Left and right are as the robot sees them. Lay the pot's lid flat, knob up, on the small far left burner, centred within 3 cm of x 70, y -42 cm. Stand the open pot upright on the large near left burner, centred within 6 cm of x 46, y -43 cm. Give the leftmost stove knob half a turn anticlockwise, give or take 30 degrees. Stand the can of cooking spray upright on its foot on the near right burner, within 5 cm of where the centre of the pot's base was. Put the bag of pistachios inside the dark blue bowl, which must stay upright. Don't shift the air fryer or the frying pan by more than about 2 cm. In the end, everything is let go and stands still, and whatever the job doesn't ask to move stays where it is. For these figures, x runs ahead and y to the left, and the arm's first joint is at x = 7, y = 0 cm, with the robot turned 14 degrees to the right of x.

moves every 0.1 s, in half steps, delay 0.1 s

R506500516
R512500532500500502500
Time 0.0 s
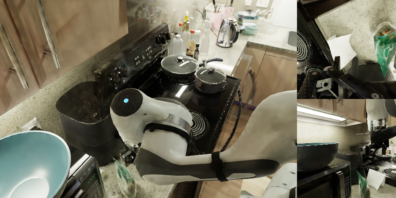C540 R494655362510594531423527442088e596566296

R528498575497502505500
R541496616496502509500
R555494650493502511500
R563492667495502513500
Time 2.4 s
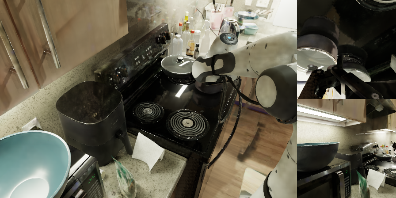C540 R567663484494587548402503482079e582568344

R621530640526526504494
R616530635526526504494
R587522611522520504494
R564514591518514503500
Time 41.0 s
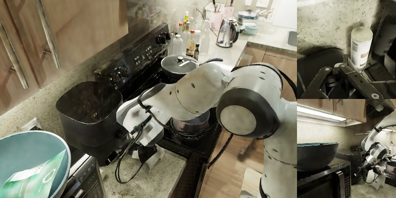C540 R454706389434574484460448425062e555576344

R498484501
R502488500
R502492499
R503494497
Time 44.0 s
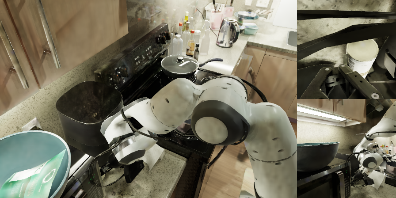C540 R440721383432573495460457419062e541587348

R490524514505504497500
R491522512505502497500
R493522513503502495500
R493520511
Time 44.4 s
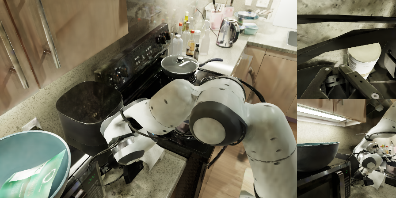C540 R439722383432573496460458419062e540588348

R494516507
R495510503
R498504501
hold
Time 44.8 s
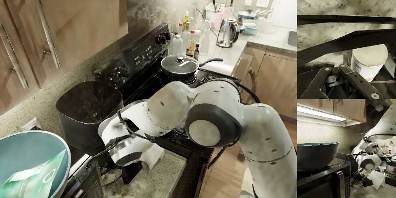C540 R438724384433574497458460419062e538590349

R502496500
R502496499
R502496499
R503496497
R503496497500500500460
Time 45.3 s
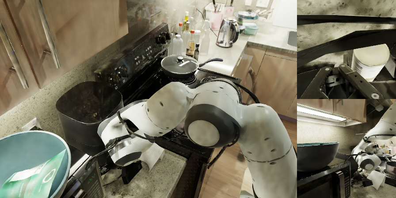C540 R438724385433574498458460418062e538591349

R503496497498500500460
R505496497498500500460
R505494497498500500460
R523480489498498500460
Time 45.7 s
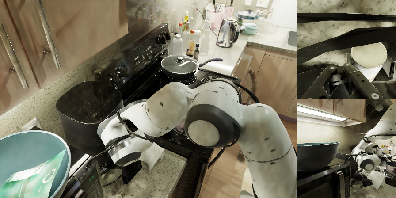C540 R438724385433575497458460418052e538590349

R543466484499494498460
R568454476497488495490
R586444472497484495490
R601444468495480495490
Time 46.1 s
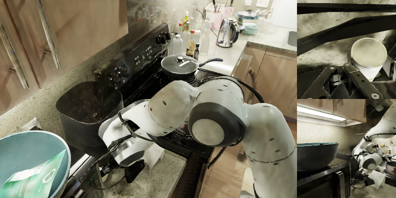C540 R443723383436577496459461417052e540587347

R613448463496476493490
R621458456494478490490
R624468451493480488490
R623478447489486485490
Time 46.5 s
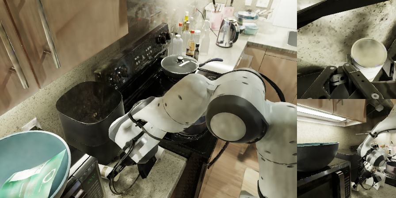C540 R458719381442581489465464414052e549579344

R622484444489490485490
R618490443488494482490
R615494445488496482490
R604510450488496482490
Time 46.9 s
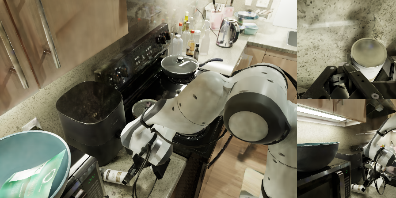C540 R475719374452586484465464413052e556574339

R592526455489498485490
R569530464491498487490
R551532472490498491490
R531520483493500494490
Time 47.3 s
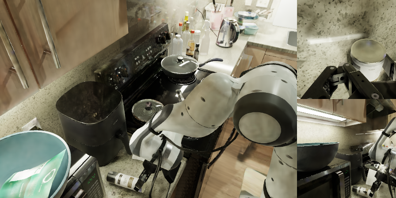C540 R487723369459589481463465414052e559572336

R517512490494500499490
R510508494
R507506498
R505504497
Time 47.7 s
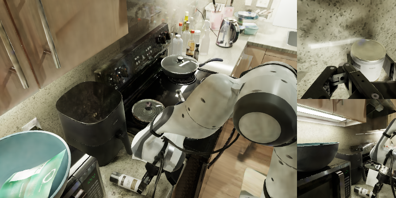C540 R489724367461590480462464415052e559572336

R505504497
R505504497
R502504499
hold
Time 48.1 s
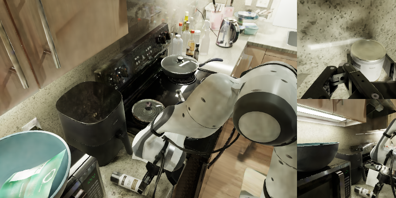C540 R490724367461589479462463415052e559572337

hold
hold
hold
hold
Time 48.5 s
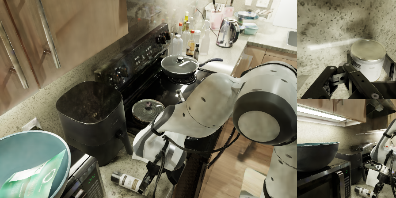C540 R490724367461589478462462416052e559572337

hold
hold
hold
R496498501
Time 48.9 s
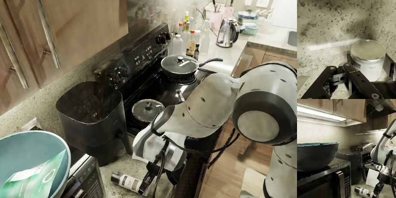C540 R490725367461589478463463415052e559572337

R496498501
R496498501
R497498503
R497498503
R497498503
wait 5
R502498500500500500525
R502498500500500500525
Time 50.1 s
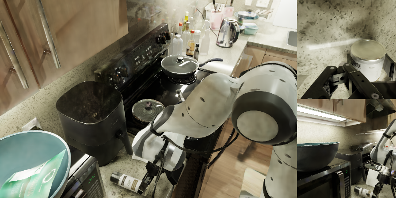C540 R490725367461589478463462415052e559572337

R502498500500500500525
R502498500500500500518
R495498503503498488509
R486498505507498479500
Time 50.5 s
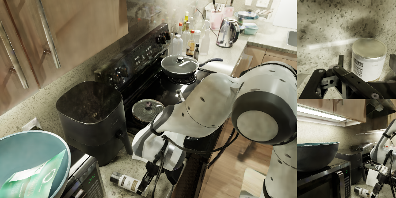C540 R489725367461589478463463415076e559572337

R472498512512500468500
R462500513517500459500
R454502511520500455500
R451506512520502454500
